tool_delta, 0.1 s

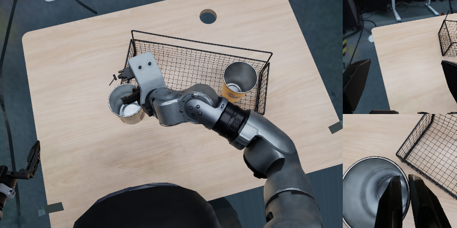R -73 662 240, -43 77 47, 87 22 44, 8. L -310 626 115, 8 37 92, 100 -1 -9, 82. Camera 837, 0 96 27, 100 0 0

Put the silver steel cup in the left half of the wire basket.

R511537496488504516492 L500500500500500500500
